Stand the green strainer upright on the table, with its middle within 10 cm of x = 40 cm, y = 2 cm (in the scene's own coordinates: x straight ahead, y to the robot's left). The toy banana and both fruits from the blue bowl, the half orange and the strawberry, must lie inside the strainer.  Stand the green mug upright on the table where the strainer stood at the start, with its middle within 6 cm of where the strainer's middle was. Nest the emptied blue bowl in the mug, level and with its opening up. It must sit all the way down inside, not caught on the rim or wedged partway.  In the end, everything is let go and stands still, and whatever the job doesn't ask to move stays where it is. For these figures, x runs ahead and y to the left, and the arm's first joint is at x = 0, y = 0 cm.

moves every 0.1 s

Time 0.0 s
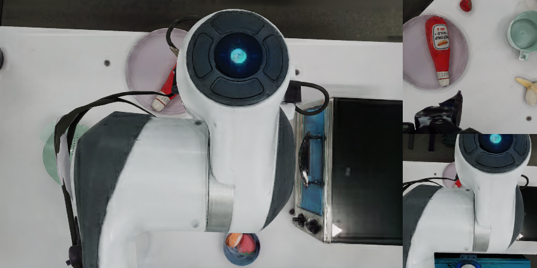C587 R507655270503600502571500429083e502576147

R491510498500494500500
R483519496499489500500
R476526495500486501460
R477525495500485501460
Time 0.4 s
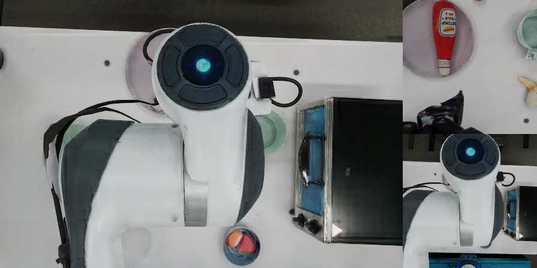C587 R499663268502600502581499442076e501576147

R478524494500485501461
R477525494500485501470
R477525495500485501480
R478526495499485501488
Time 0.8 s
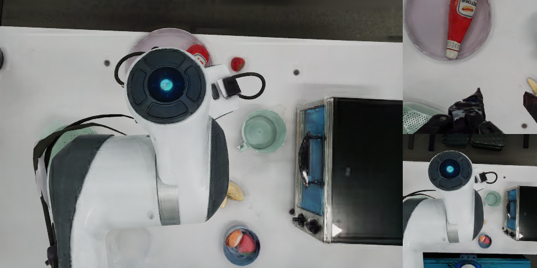C587 R490673265501600501592499462043e500576146

R477525495499485501500
R476525496500485502500
R477525496500485502500
R477526495500485502500
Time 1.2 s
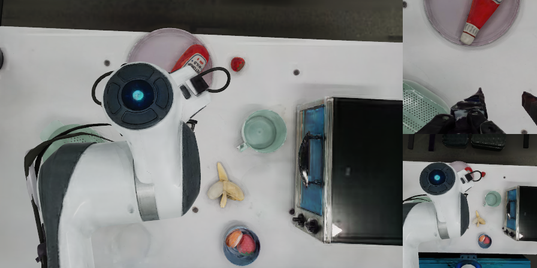C587 R480684263499600500599501483041e498577148

R476526496500485501500
R477526496500485502500
R477525495499485502500
R477525496499485502500
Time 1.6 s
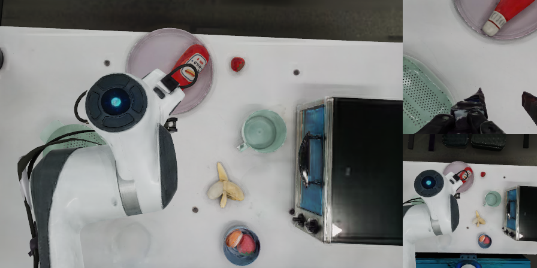C587 R471695261497600498600503506041e497578152

R476525496500484502500
R476525495500484502500
R478525495499485502500
R477525496499485502500
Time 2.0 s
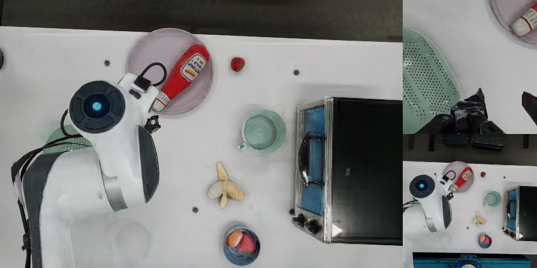C587 R461705259495600496596506529041e495580157

R476525497499485503500
R476525496500485503500
R477525496500485503500
R476526495499485502500
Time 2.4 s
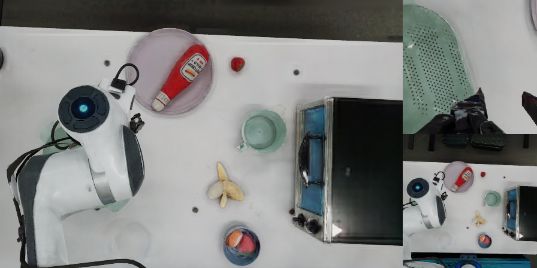C587 R451716256493600494586509550041e493583162

R486515497499492501500
R488513500500493501500
R489511499500491502500
R485516496499491502500
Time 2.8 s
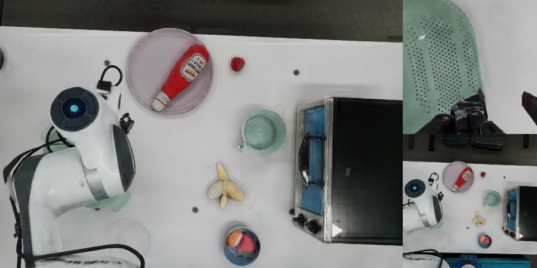C587 R446722255492599491579512560041e491585166

R491511500500495501500
R494506501500496501500
R493505499500495501500
R492508498500496501500
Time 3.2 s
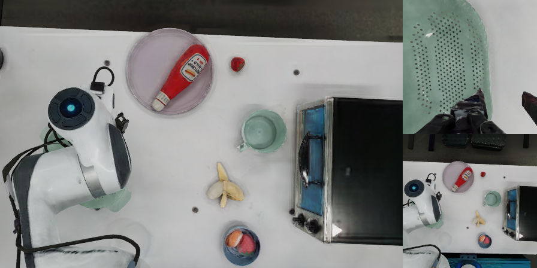C587 R443725254491599490575513565041e490587169

R493507500500497501500
R495505500500497500500
R495505500500496500500
R495505500500496500500
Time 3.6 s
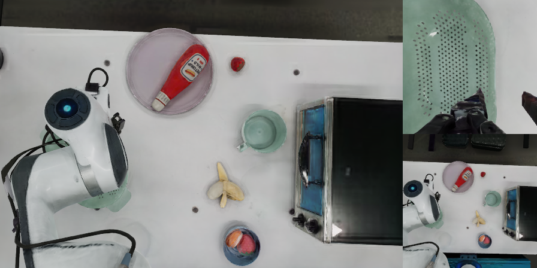C587 R441728254491599490571514569041e490588171

R495505500500497501500
R497503501
R498501500
R499500500
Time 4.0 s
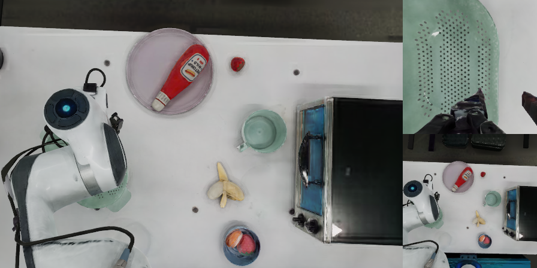C587 R440729254491599490570514570041e489589172

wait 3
R498513500
R496524500500501500500
R496522500
R498516501
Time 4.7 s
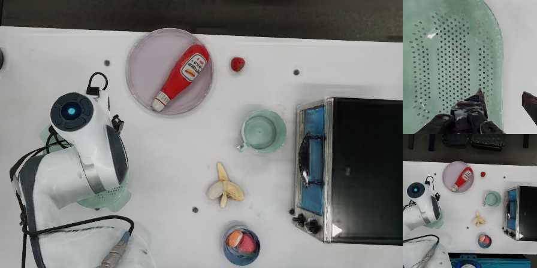C587 R438736254490599490570514570041e489592175

R499511500
R499516499500501499500
R499513500
R500508501500501500485
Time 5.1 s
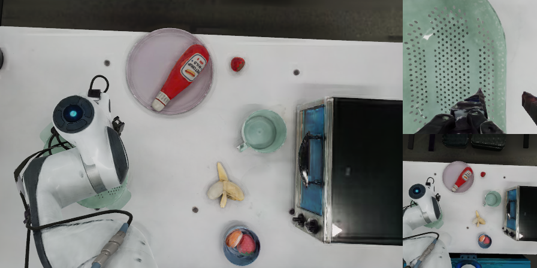C587 R438741253490599490571514569040e488594178

R500506501500500500485
R499509500500500500488
R499509500
R500507500
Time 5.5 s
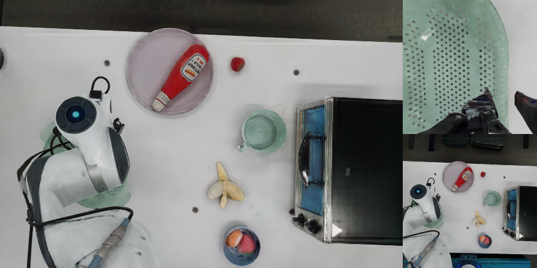C587 R437744253490599489571515569026e488596179

R500507501
R500506501
R500503501501500499473
R501501501501500499473
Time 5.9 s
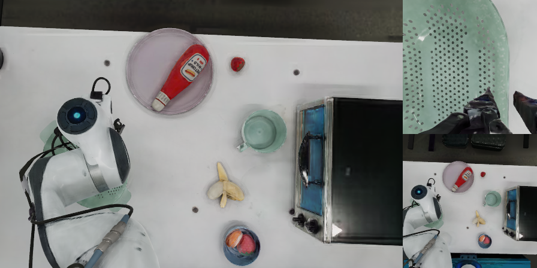C587 R437746253490599490571514569019e487596180

R501500500500500500476
R501500500500500500485
R501500500500500500494
hold
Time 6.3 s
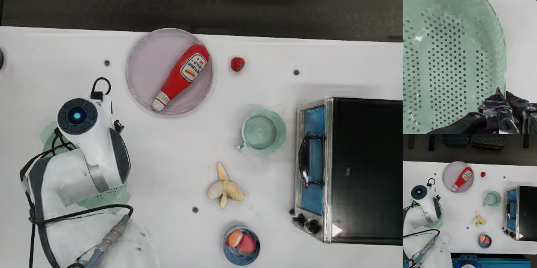C587 R437746253490599490571514569003e487596179

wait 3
R503488499
R505476499500502500496
R515472494500505500496
R522477490499507500496
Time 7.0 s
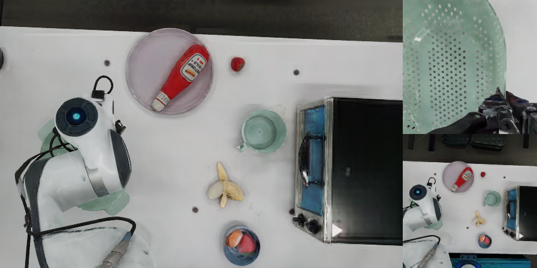C587 R441738252490599491574514566003e489591174

R529491487499509500496
R529495489500510500496
R530499488501510500497
R530501487500509500496
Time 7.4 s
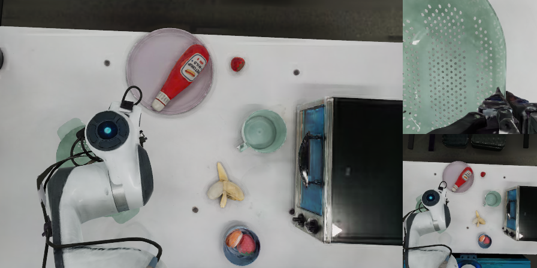C587 R454736247489599492583514554003e493586168

R530502488500509501496
R529502490500510501496
R530502489501510500496
R530501487500509500496
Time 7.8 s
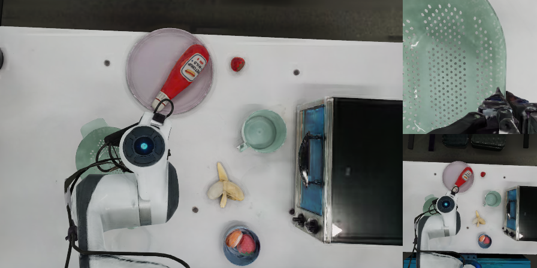C587 R466737243488599493590514542003e496583164

R529501488500510500496
R530502489500510500496
R530502489501509500496
R529502488500509500496
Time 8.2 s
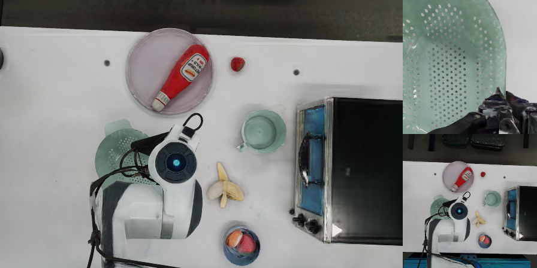C587 R479738238487599495595514528003e499581159

R530501489500510500496
R530501489500510500496
R527502490501509500496
R523501490500507500496
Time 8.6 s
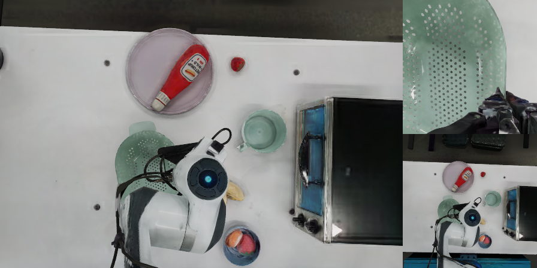C587 R491739234487599497598513515003e501579156

R517501493500505501496
R509500497
R508500497500503500496
R508500497500503500496
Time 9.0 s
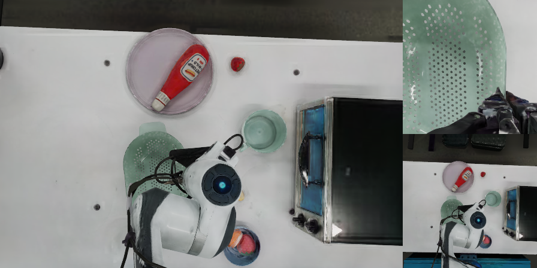C587 R495740232486599498599514509003e503579155

R510500496500503500496
R508500496
R506499498500502500496
R506500497500502500496
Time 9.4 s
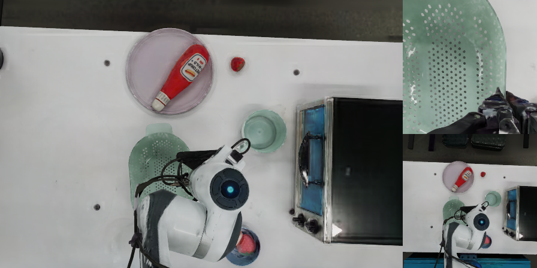C587 R498740231486599498599514506003e503579154

R508500497500503500496
R506500497
R503499499
hold
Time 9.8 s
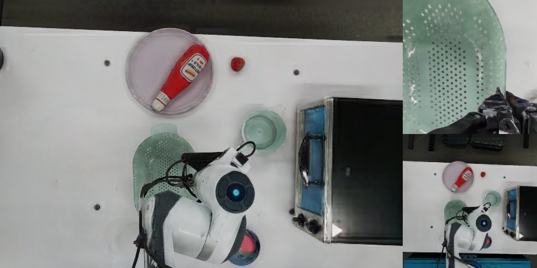C587 R500740230486599498599514504003e504579154

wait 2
R500505500
R500509500
R500512500
R500510501
R499508501
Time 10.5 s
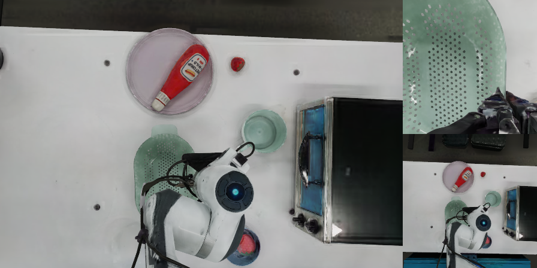C587 R501743230486599498599514504003e504580157

R499508501
R500509502
R500506502
R500503502
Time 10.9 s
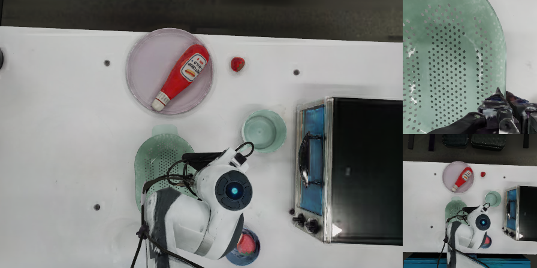C587 R501746230486599498599514504003e504581159

hold
R500500501501500500521
R500500501501500500521
R499500500500500500520
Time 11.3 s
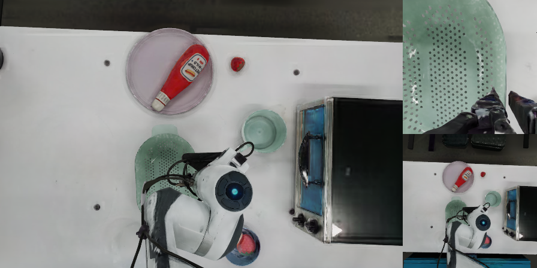C587 R501746230486599499599514504017e504581159

R499500499500500500511
hold
hold
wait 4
R504488499500498500500
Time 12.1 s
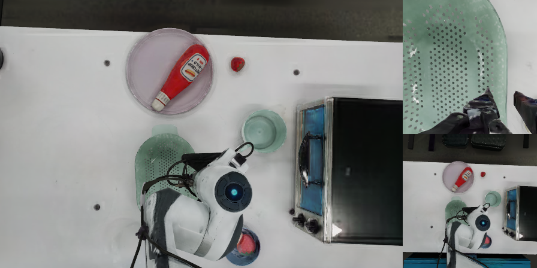C587 R500745230486599499599514505024e504580158

R508476498500496500500
R517472493500490499535
R523479490501484497535
R525493488501482497533
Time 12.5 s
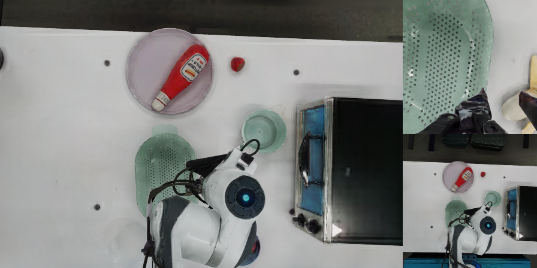C587 R507736228489599499597511522040e504577149

R524499489501481497524
R523504489501481497516
R524506490501481497507
R523508489501481497500
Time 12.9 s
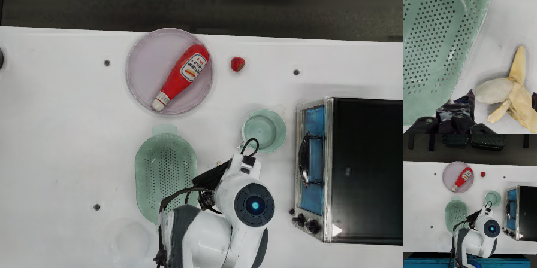C587 R516738223493600498587507548060e506577148

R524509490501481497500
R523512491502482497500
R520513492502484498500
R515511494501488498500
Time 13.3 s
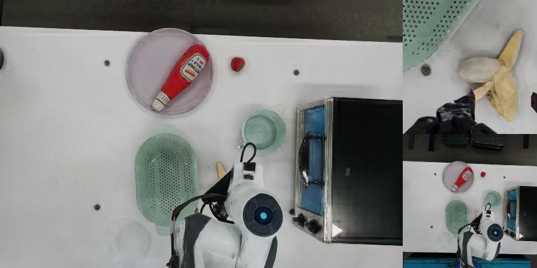C587 R525742219497600499573503568059e508577150

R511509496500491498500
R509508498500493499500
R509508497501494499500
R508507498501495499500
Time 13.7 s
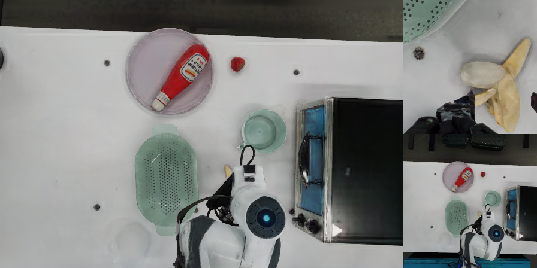C587 R528745218499600499566501575059e509578152

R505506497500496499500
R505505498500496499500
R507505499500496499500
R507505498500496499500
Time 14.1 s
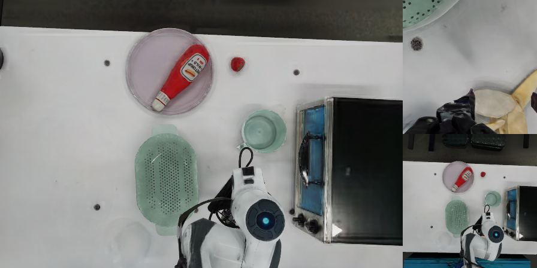C587 R530747217500600500562500579059e510579153

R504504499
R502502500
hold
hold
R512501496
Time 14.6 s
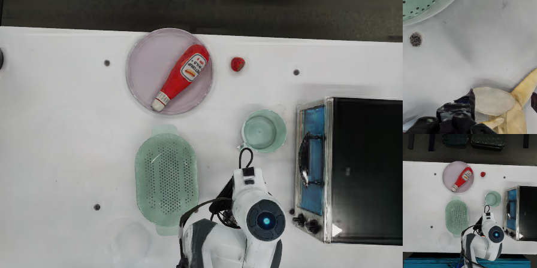C587 R531747217501600500561500579059e511579153

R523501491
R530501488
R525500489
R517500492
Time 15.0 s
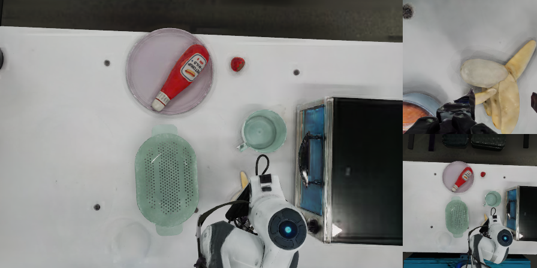C587 R541747213501600499561500579059e513579153

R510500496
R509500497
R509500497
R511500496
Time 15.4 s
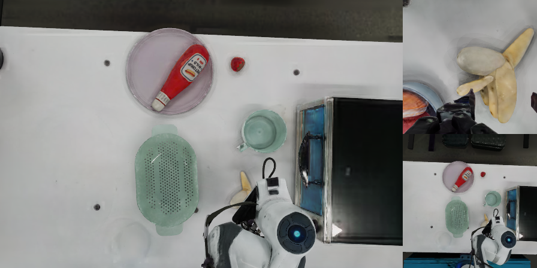C587 R545747211501600499561500579059e514579152

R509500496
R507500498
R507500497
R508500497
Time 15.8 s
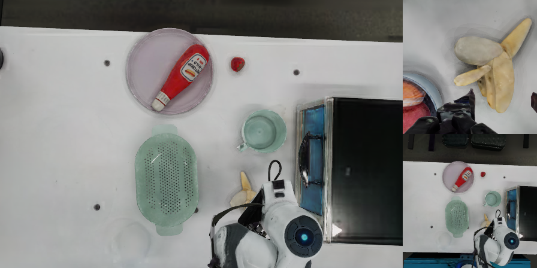C587 R547747210501600499561500579059e515579152

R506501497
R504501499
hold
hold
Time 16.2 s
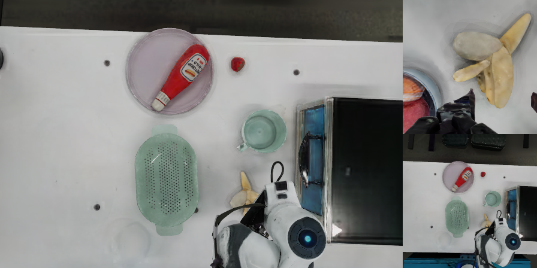C587 R549747209501600499561500579059e516579152

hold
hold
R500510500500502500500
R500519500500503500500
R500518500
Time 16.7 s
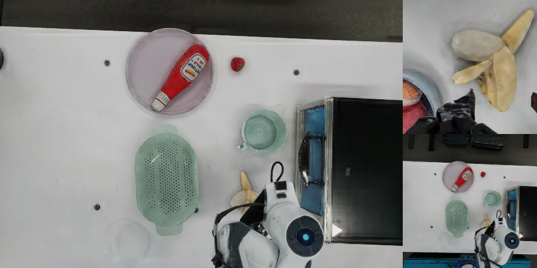C587 R549752209501600499563500578059e517581156

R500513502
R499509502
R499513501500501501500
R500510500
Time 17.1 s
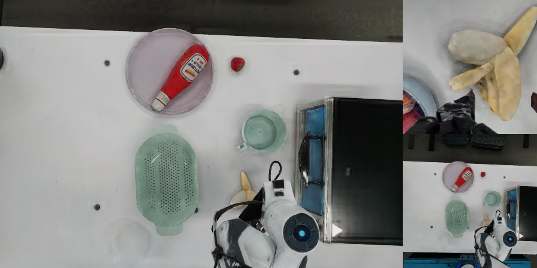C587 R549757209500600499563501577059e519584161

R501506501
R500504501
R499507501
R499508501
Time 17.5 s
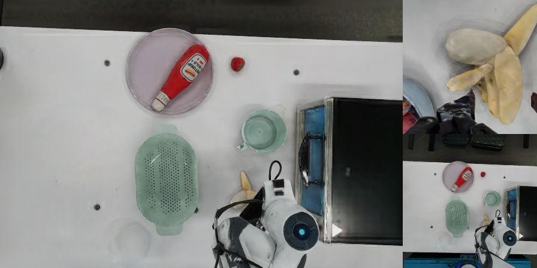C587 R549759209500600499563501577059e521585163

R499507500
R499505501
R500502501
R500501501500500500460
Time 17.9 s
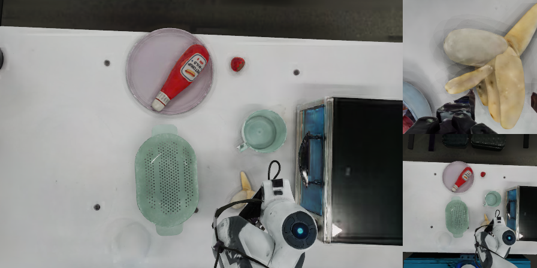C587 R549761209500600499563500577058e522587164

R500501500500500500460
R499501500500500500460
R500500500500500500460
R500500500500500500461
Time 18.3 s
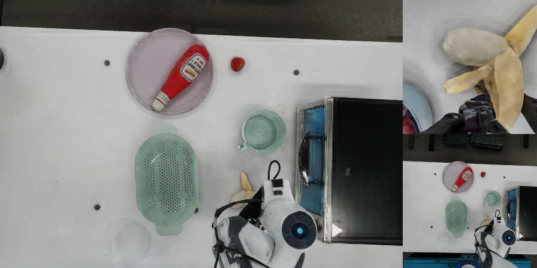C587 R549761209500600499563501577030e522587165

R499500500500500500470
R499500500500500500469
R499487500500500500469
R499475500
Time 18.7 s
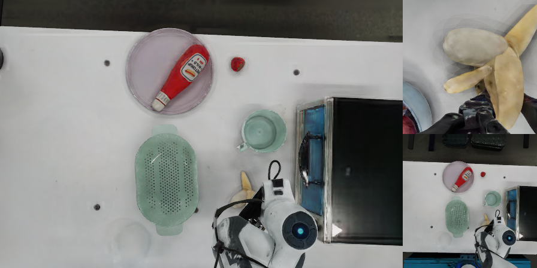C587 R549759209500600500563500577030e521585162

R499464499
R499464498
R498466498
R497466499
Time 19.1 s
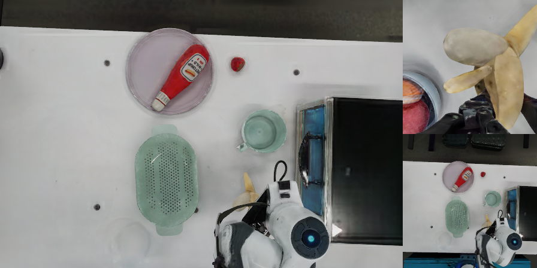C587 R549745210500600500563500577030e515578150

R491466501
R487469503
R478476506
R473482507
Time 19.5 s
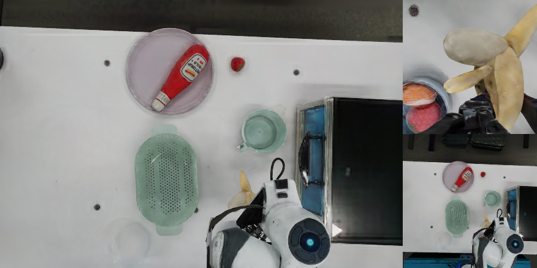C587 R542733212500600500563500578030e508575139

R469490509
R468495510
R468499511
R468499511
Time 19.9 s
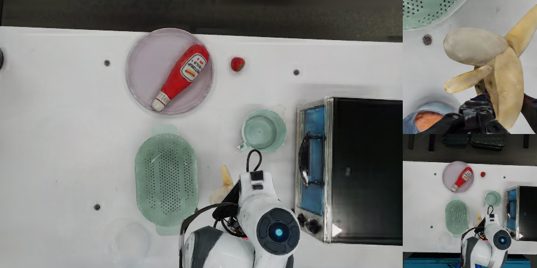C587 R529731217500600500563500578030e505574138

R468499511
R469500511
R468501511
R468500512
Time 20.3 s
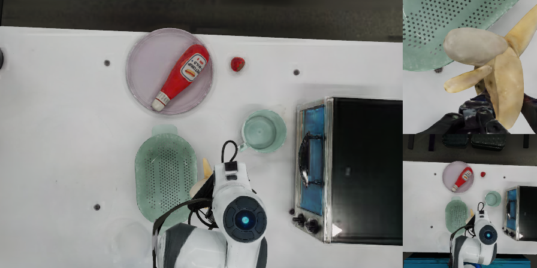C587 R516731221500600500563500578030e503574140

R468500512
R469499511
R469500511
R468500512
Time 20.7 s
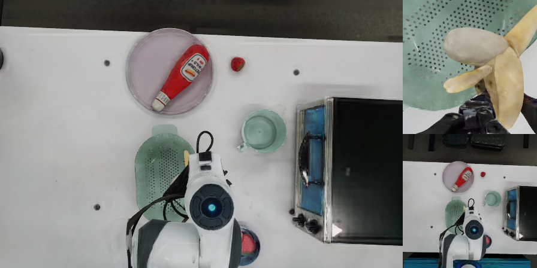C587 R503731227500600500563500578030e501575143

R471500511
R476500509
R482500506
R490500503
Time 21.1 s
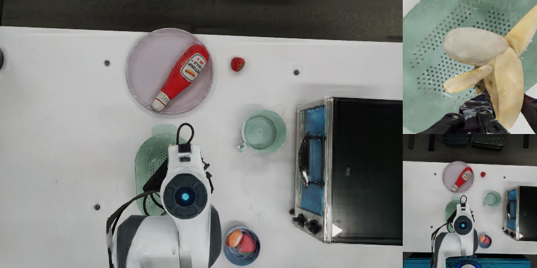C587 R494732230500600500563500577030e500576146

R492500503
R493499503
R490500503
R492500502
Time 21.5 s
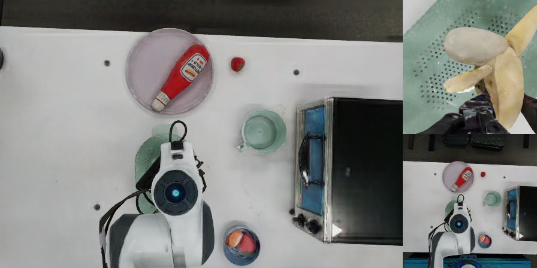C587 R491732231500600500563501577030e500576147

R494500502
R494499503
R493500502
R494500502
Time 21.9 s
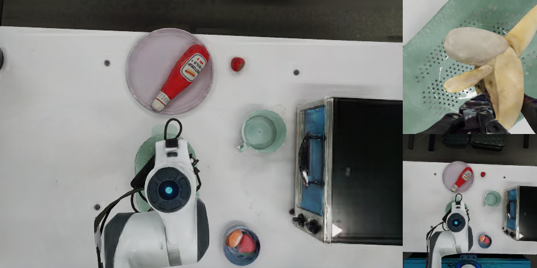C587 R488731232500600500563501577030e499576148

R497500501
hold
hold
hold
